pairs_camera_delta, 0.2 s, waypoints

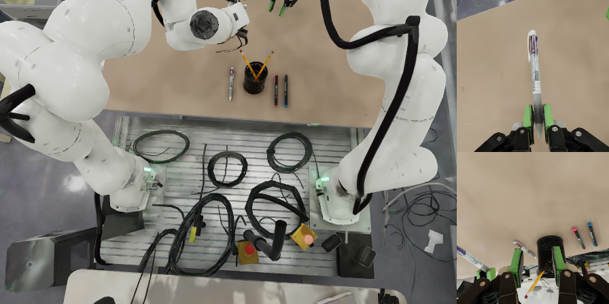R 172 -506 985, -22 62 75, 88 46 -12, 32. L 19 -441 995, 23 -36 90, 93 36 -9, 10. Camera 983, 0 -24 -97

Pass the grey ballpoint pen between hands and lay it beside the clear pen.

R: position x=+6 y=+5 z=+0 rotation rx=+0.1 ry=-0.2 rz=+0.0 grip=-1 | L: position x=-45 y=+37 z=-7 rotation rx=+0.2 ry=-1.3 rz=-3.8 grip=-10
